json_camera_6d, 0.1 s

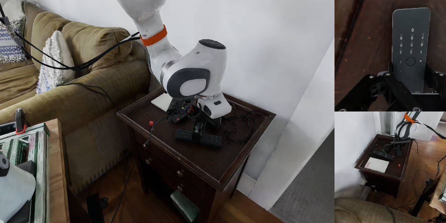R 113 95 673, 1 78 63, 30 -60 74, 47. Camera 522, -3 -76 -64
{"arm": {"position": [0.113, 0.095, 0.673], "rotation": [-0.954, -0.181, 0.238, 0.299, -0.603, 0.740], "gripper": 0.047}}

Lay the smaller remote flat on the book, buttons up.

{"arm": {"position": [0.109, 0.076, 0.655], "rotation": [-0.959, -0.160, 0.233, 0.281, -0.624, 0.729], "gripper": 0.007}}
